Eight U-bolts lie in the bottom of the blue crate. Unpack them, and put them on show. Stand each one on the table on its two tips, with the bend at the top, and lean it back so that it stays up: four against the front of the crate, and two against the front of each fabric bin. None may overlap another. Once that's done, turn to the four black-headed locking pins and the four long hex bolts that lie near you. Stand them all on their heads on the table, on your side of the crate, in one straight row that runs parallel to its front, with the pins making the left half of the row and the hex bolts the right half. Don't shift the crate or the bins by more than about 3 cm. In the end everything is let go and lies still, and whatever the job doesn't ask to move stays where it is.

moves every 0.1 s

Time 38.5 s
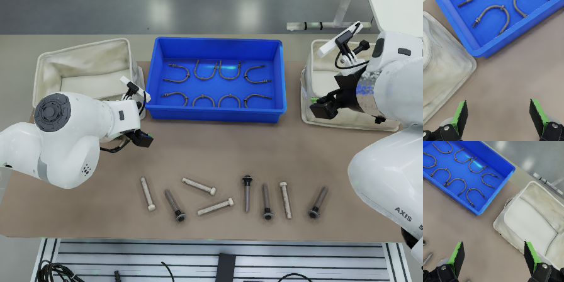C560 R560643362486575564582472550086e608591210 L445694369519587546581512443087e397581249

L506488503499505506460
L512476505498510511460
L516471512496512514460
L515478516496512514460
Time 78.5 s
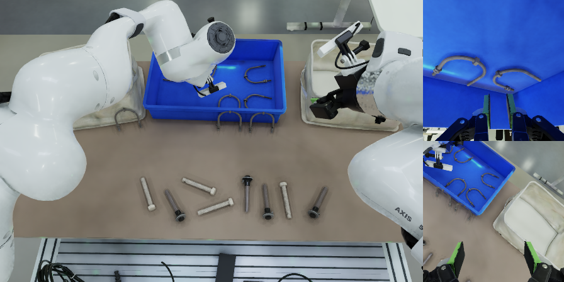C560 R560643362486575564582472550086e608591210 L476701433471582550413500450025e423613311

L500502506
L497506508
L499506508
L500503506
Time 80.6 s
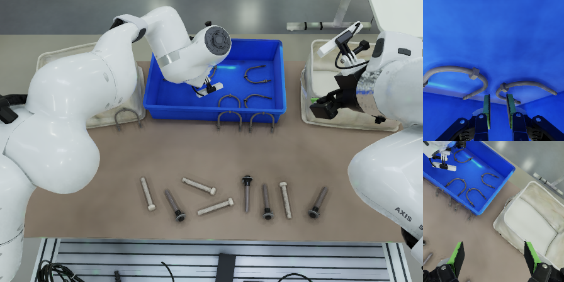C560 R560643362486575564582472550086e608591210 L474710439471582549414500450025e425620316

L501504501500500500475
L500503501500500500475
L500501501500500499477
L500501501500500499487
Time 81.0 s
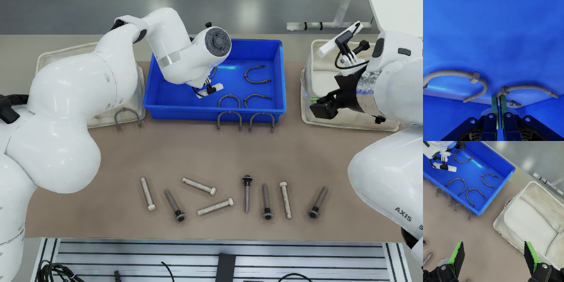C560 R560643362486575564582472550086e608591210 L474711439471582549414500450005e425621316

L500501501500500500495
L500501500500500500495
L500500500500500500495
L500490500
L500480500
L499468491503493497495
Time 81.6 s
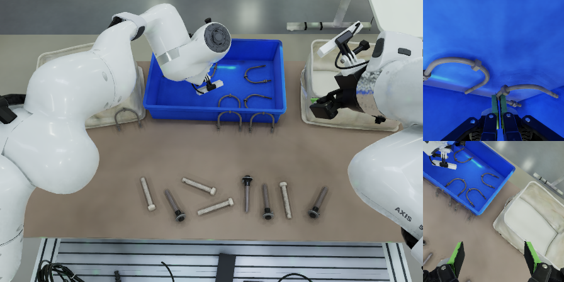C560 R560643362486575564582472550086e608591210 L474706440471582550415502448005e424618315

L498465480506486494495
L497466474508484493495
L495467475508484493495
L492469477508484493495
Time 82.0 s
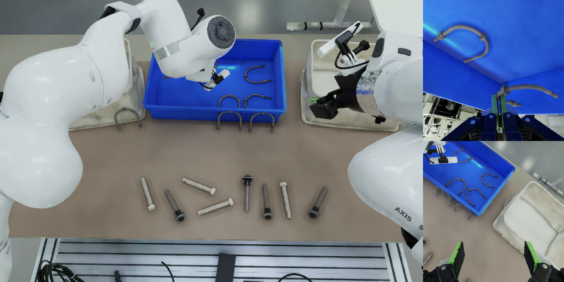C560 R560643362486575564582472550086e608591210 L473692431468579552430517431005e423608306

L492469476508484493495
L491470475508485493495
L489470475508485493495
L486474476507486493495
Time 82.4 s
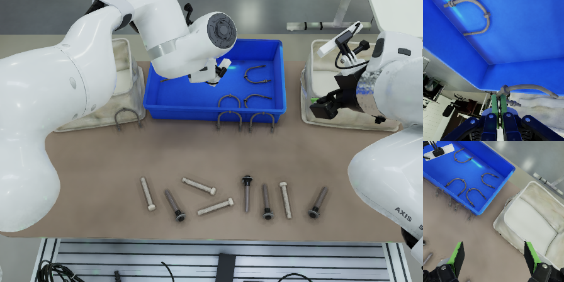C560 R560643362486575564582472550086e608591210 L469679422464576554450533420005e421598296

L486476476507487493495
L484478476508487493495
L483478476508487493495
L482481475508487493495
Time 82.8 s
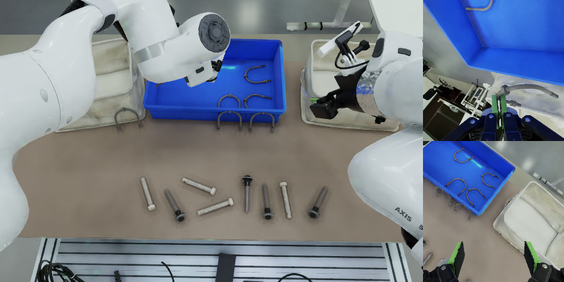C560 R560643362486575564582472550086e608591210 L463670413462574555470547417005e416591286

L480482475508487493495
L478486474508487493495
L477487474509487493495
L476491475509488493495
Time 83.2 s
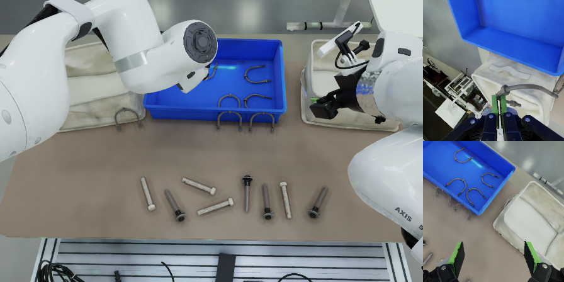C560 R560643362486575564582472550086e608591210 L454664403458571556493559420005e411586275

L475493475509488493495
L474496476509488493495
L473498476509489493495
L473502478510489492495
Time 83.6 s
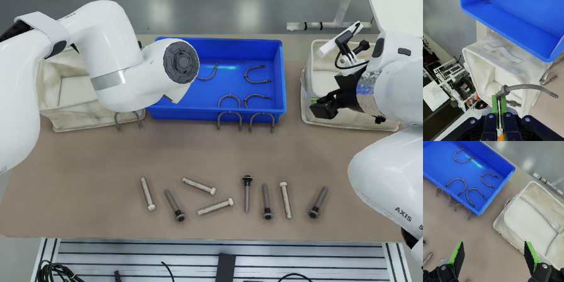C560 R560643362486575564582472550086e608591210 L443663393456568558514569429005e406582264

L472504478510489492495
L472507479510489493495
L473509480510489493495
L473511482510489492495
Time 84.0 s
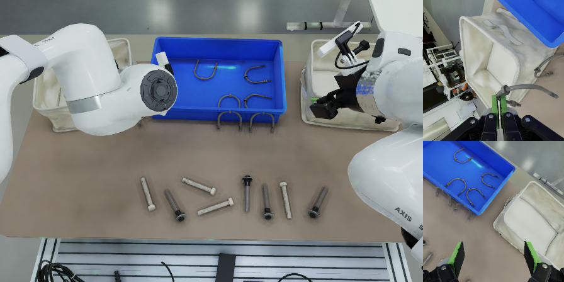C560 R560643362486575564582472550086e608591210 L432666385453565560533576444005e401581254

L473513483510489492495
L473515484510489492495
L474517486510490492495
L474519489510490492495
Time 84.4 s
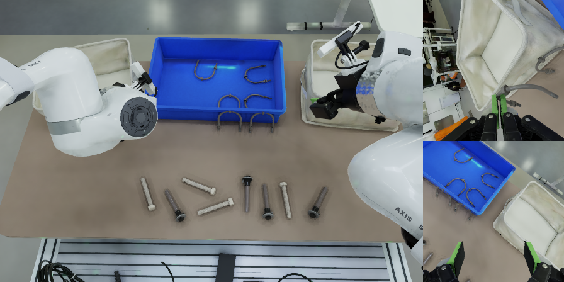C560 R560643362486575564582472550086e608591210 L422672379451563560549577459005e398581248

L474521490511490492495
L477523492511490492495
L478524494511490492495
L487513497506494496495
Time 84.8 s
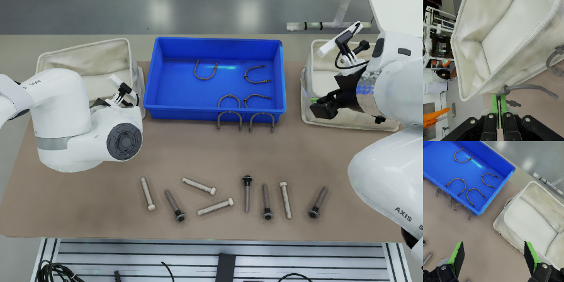C560 R560643362486575564582472550086e608591210 L411682375448559562563575481005e398581247

L491514500506496496495
L491514502507494495495
L487520501507494495495
L493510502504497497495
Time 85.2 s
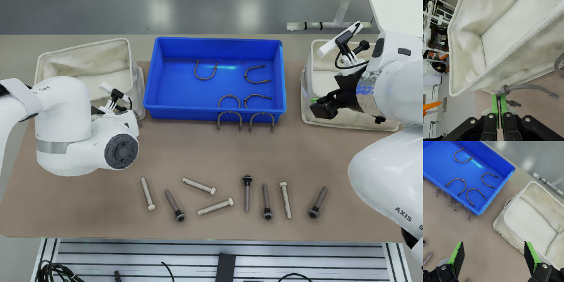C560 R560643362486575564582472550086e608591210 L407689375447557563569572493005e399581251

L496505503502499499495
L495507502502498499495
L495510503
L497508503501499499495
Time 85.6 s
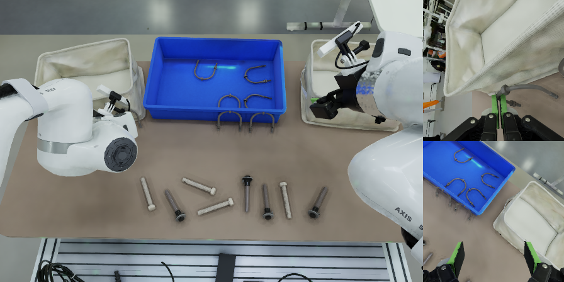C560 R560643362486575564582472550086e608591210 L406692376447557563570571496005e400581253

L497505503
L496504503502500499495
L497507502
L497506502502499499495
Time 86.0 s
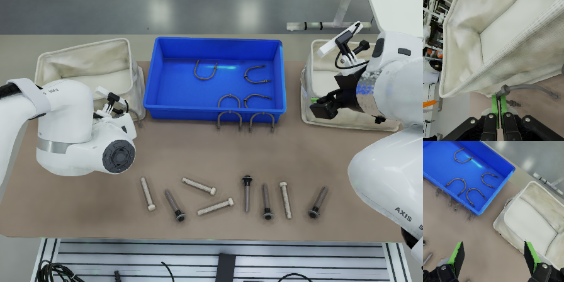C560 R560643362486575564582472550086e608591210 L404694377447557563572570498005e400581255

L498503501
hold
hold
hold
L500501503
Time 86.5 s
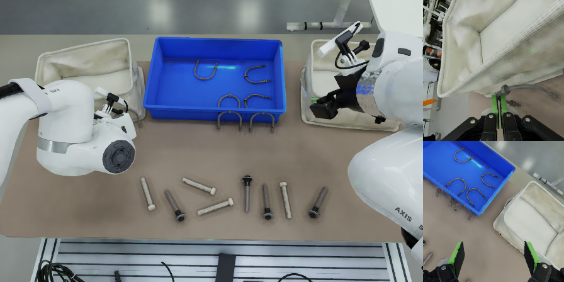C560 R560643362486575564582472550086e608591210 L404695377447556563572569499005e400581256

L499503505
L499505506
L499505506
L499504505
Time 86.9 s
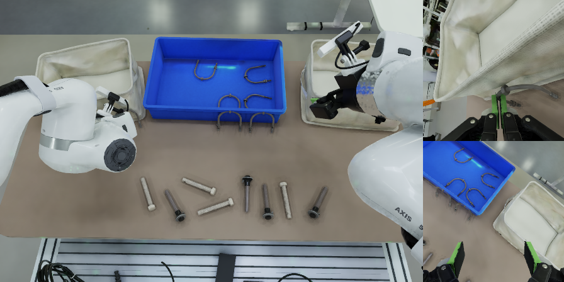C560 R560643362486575564582472550086e608591210 L404696379447556563572570499005e401581259

L499504503
L499505502
L500504501
L500504501
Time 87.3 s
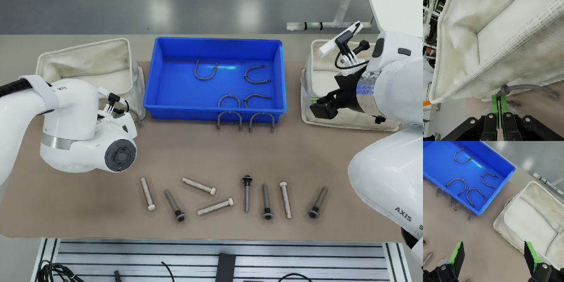C560 R560643362486575564582472550086e608591210 L404698380447556563572570499005e401582261

L500504500
L500505500
L500506499
L500500500
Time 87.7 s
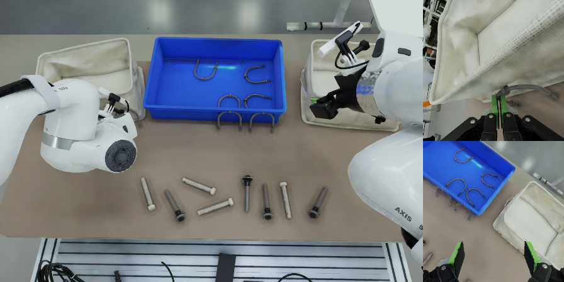C560 R560643362486575564582472550086e608591210 L404698380447556564572570499005e401582262

hold
hold
hold
L500500500500500500514
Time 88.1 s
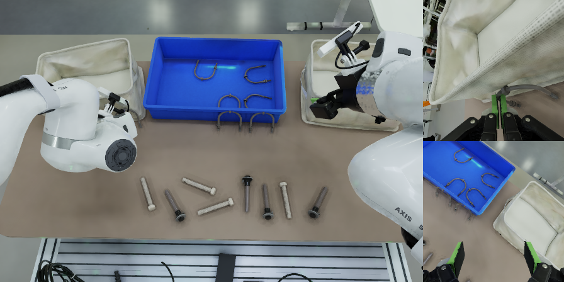C560 R560643362486575564582472550086e608591210 L404698380447556564572570499005e401582262

L500501500500500500512
L500501500500500500512
hold
hold
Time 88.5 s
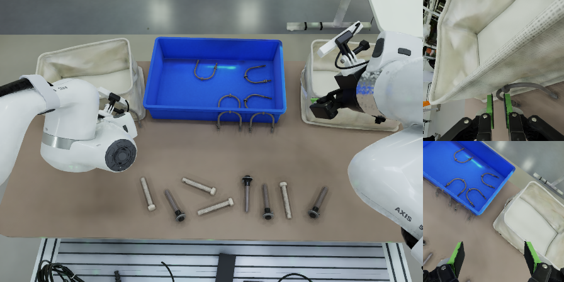C560 R560643362486575564582472550086e608591211 L404698380447556563572570499017e401582261

hold
R495510508496498495460 L503490492500499498500
R491520516491496490460 L505480484499499495500
R487525525488496487460 L506477482497497489500
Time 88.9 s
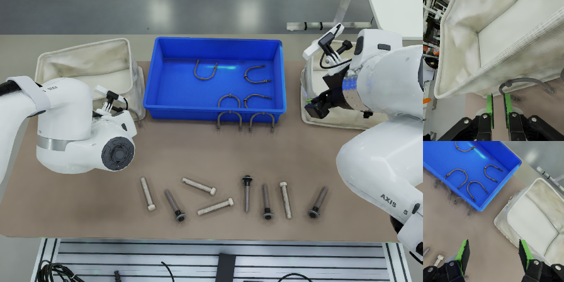C560 R558648364490580559578469555073e606588216 L405695378448558563574567499017e400581257

R489521525488495487460 L503483485496495484500
R489520521489495488461 L501489491494494482500
R489521520489495489470 L502488491494493483500
R489523522488494489480 L502485490494493483500
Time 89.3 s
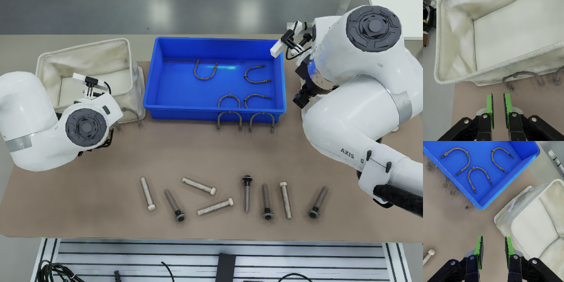C560 R552659374502591542566467568029e599582239 L406688373461575553590544505017e395581244

R489522522488494489490 L502486490494493484500
R489520522488494490500 L500486490494492484500
R489521521488494491500 L500485490493492484500
R489522522488494492500 L499483491493491484500
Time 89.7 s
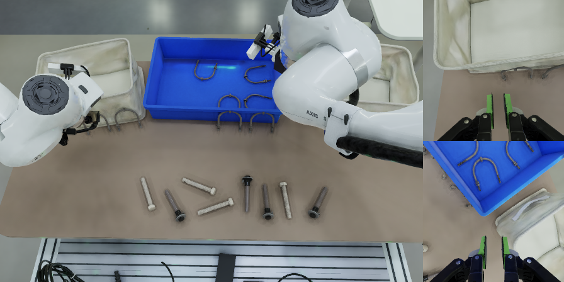C560 R548669382512596526554471579024e594584261 L406682370474586543597522514017e389582238

R489522522489493492500 L497483491493490485500
R488522521489493492500 L495485490493490486500
R488521521489493493500 L495484490493490486500
R489521522488493494500 L492484491493489486500
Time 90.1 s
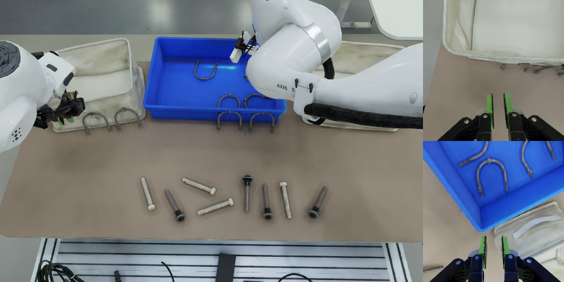C560 R544678389520597514544478587024e589589280 L403676367485593533596505527017e385584234

R489522522488493495500 L492484491493489487500
R489522522489493495500 L491486490492488488500
R488522522489493495500 L490486490492488488500
R490521521489493495500 L494492494495493493500
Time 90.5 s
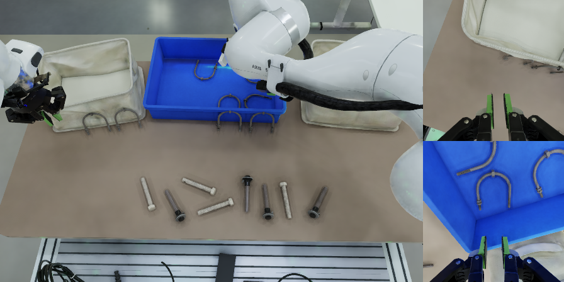C560 R539690399527596498531493595024e582604300 L399669363499598521589491545017e382585233

R490521522489493496500 L499497497
R490520520493496498500 L503502498
R491516518
R494512513
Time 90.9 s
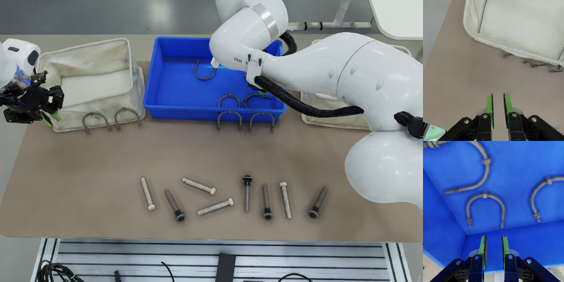C560 R535699406529595492527500596024e575620311 L399669362500598520588491546017e382585233

R498505507
R498506506
R497506506
R497507507
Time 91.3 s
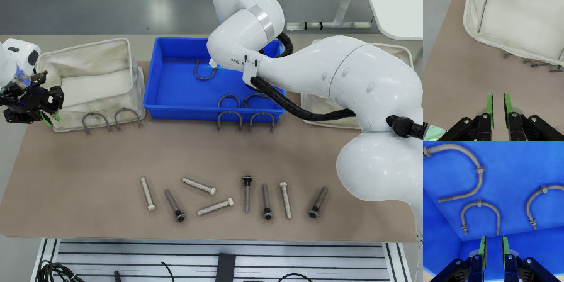C560 R534702409529595492527500596024e573624313 L399669362500598520588491546017e382585233

R498506506
R498504505
R498504505
R498505505
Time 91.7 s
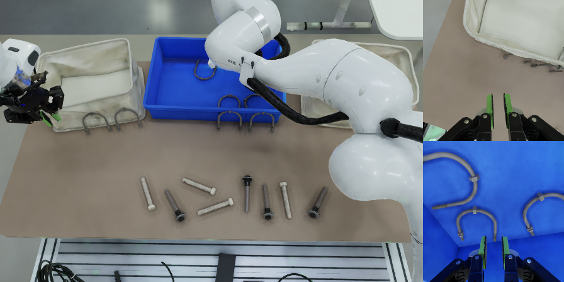C560 R533704411529595492527500596024e572628315 L399669362500598520588491546017e382585232

R499505505
R499502503
hold
hold
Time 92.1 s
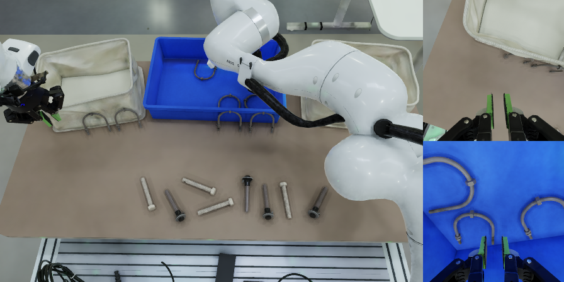C560 R532705411529595492527500596024e571630315 L399669362500598520588491546017e382585232

hold
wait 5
R503506498500502500500
R505510497500503500500
R505512497500503500500
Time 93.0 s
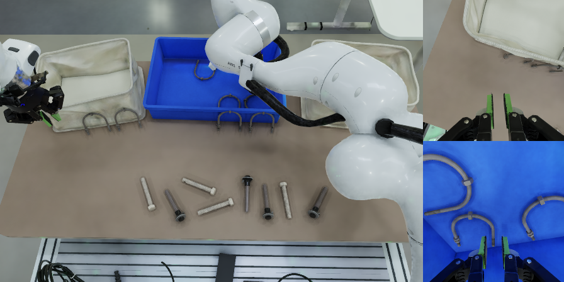C560 R534707411530595491529500596024e572630315 L399669362500598520588491546017e382585232

R503507498
R501505497
R502505498
R503505498
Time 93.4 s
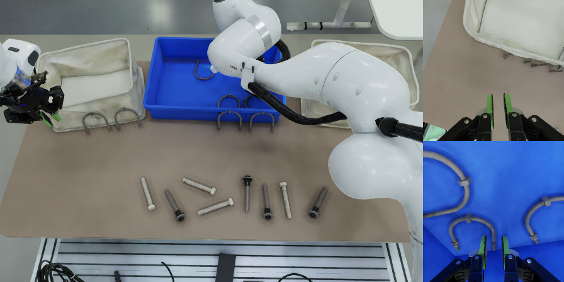C560 R535710410530595491530500595024e573628315 L399669362500598520588491546017e382585232

R502505499
R500505499
R499505499500501500475
R499504500500501500475
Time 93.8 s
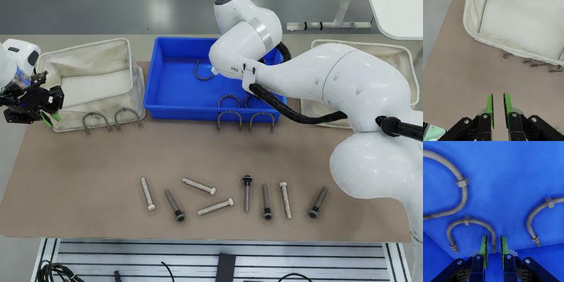C560 R535712410530595490530500595016e573628315 L399669362500598520588491546017e382585232

R499503500500501501478
R499502501500500501488
R500502501500500501495
R500501501501500500495
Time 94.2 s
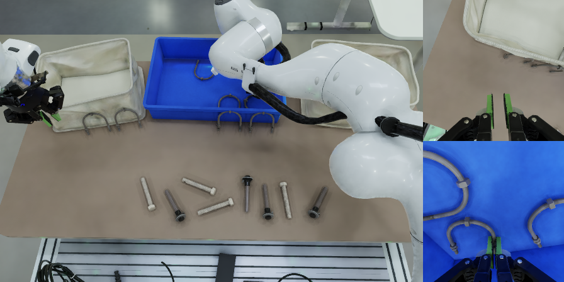C560 R535712410530595490531500595005e573628315 L399669362500598520588491546017e382585232

R500501501501500500495
hold
hold
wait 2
R500491501
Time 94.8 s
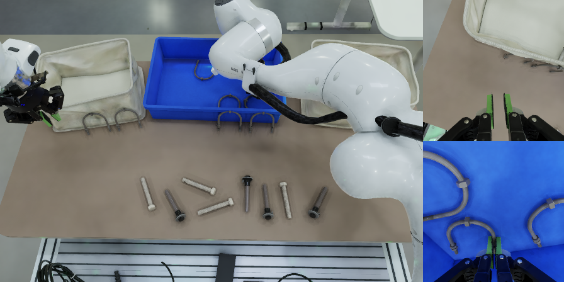C560 R535712410530595491531500595005e573627315 L399669362500598520588491546017e382585232

R500481501
R498468501506505501495
R494463500511509501495
R492466497515510502495
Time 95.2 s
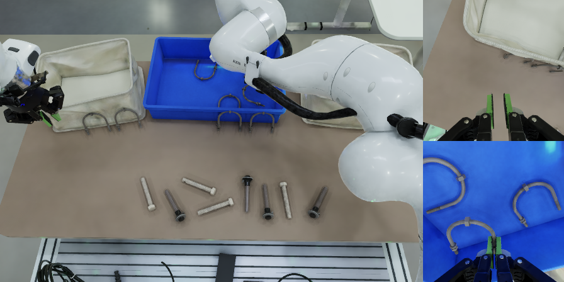C560 R533699412528596500539489591005e575620311 L399669362500598520588491546017e382585232

R494470495515511502495
R493472493515511503495
R492471491515511503495
R489473486516511503495
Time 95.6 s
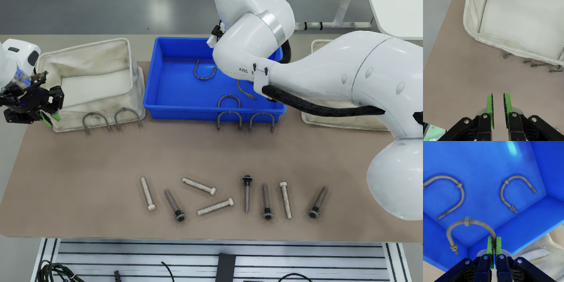C560 R529687410524596517554472579005e578606300 L399669362500598520588491546017e382585232

R489476483516511504495
R487480480515511505495
R487482478515511506495
R484488476515511506495
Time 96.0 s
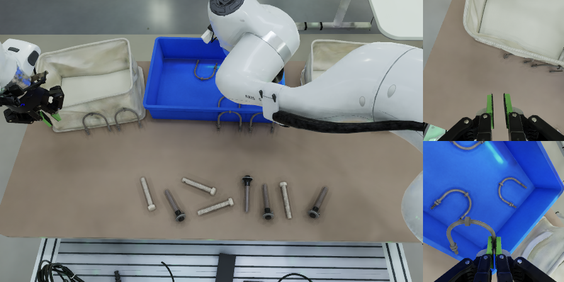C560 R523678402520592535569462561005e581595287 L399669362500598520588491546017e382585232

R483492474515510506495
R483497474515510507495
R482500475515510508495
R482504476515510508495
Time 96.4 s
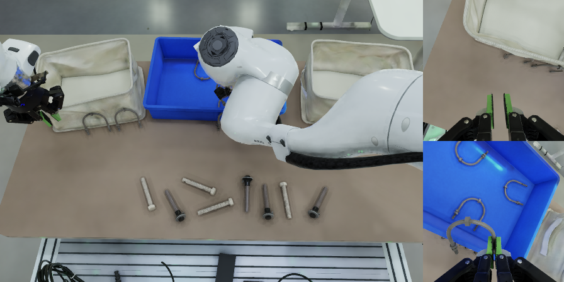C560 R516677393517586549580460544005e583590277 L399669362500598520588491546017e382585232

R481507477515510509495
R481511480515510509495
R482513482515509510495
R481515485515509510495
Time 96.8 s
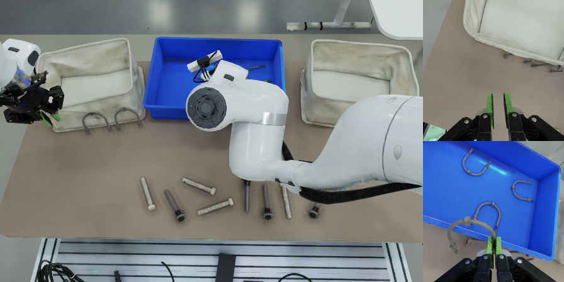C560 R506683383513575565592466521005e582588272 L399669362500598520588491546017e382585232

R480517487515508511495
R481520491514508511495
R481522494514508512495
R484522498513507511495
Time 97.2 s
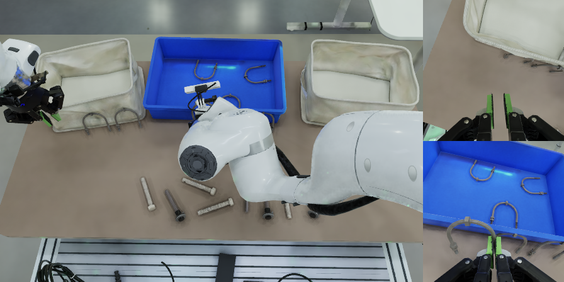C560 R498692379509563577598480505005e577590274 L399669362500598520588491546017e382585232

R487517500512505509495
R491513502510504508495
R495505502506502504495
R496505502504502503495
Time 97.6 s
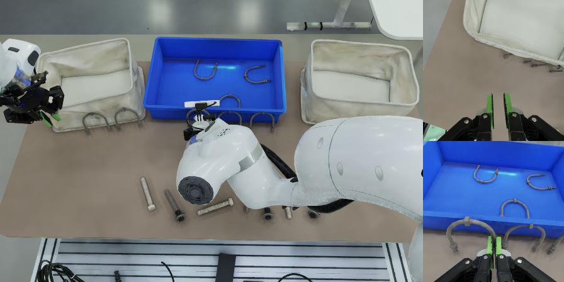C560 R495698378507555583599490498005e573593276 L399669362500598520588491546017e382585232

R497504504505503504495
R496507504505502504495
R496506502504501504495
R497502503504501503495
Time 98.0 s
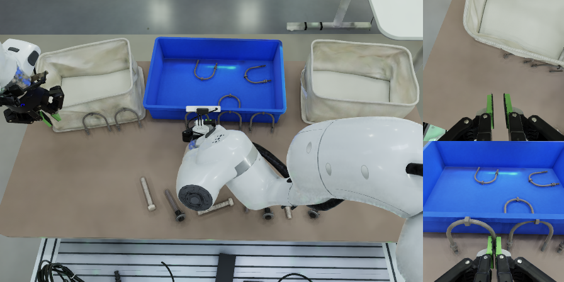C560 R494701379506551586600495496005e571594278 L399669362500598520588491546017e382585232

R498503502504502503495
R497505502504502503495
R496503502504501503495
R499500503503501501495
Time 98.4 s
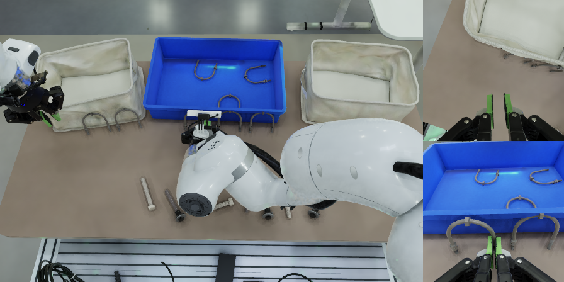C560 R493704379506548587600499494005e569596279 L399669362500598520588491546017e382585232

R500498502
R499496501
R500497501
R501497501
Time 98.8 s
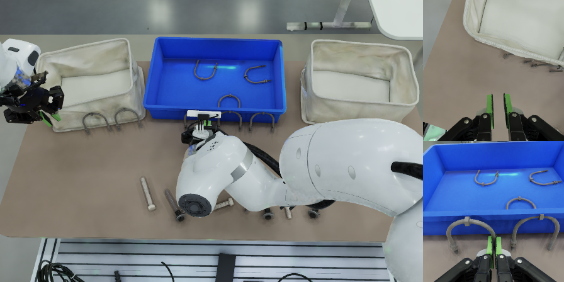C560 R493704380506548588600499494005e569596279 L399669362500598520588491546017e382585232

R500498500
hold
hold
hold
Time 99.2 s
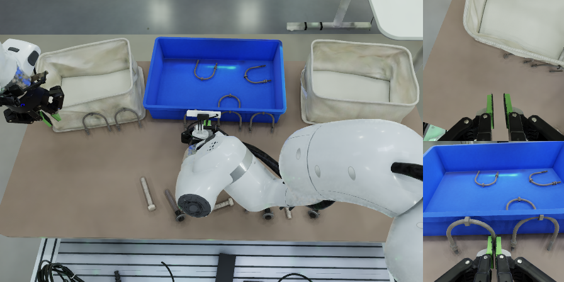C560 R493703380506547588600499493005e569596279 L399669362500598520588491546017e382585232

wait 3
R501501502500500501495
R502503504
R502504505500499502495
R501504506
R500505504
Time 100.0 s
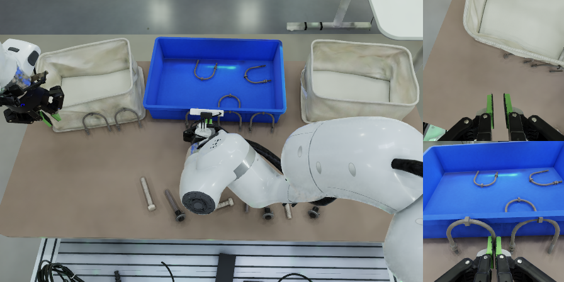C560 R494704381505547588600501494005e569596280 L399669362500598520588491546017e382585232

R499505503
R498506501
R498504501
R499504501
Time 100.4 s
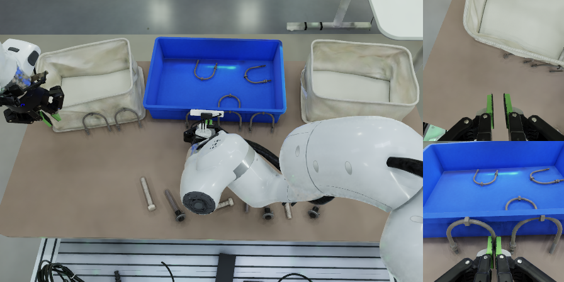C560 R494705382505547588600501494005e568597281 L399669362500598520588491546017e382585232

R499505501
R499507501
R499508500
R499509500499500501514
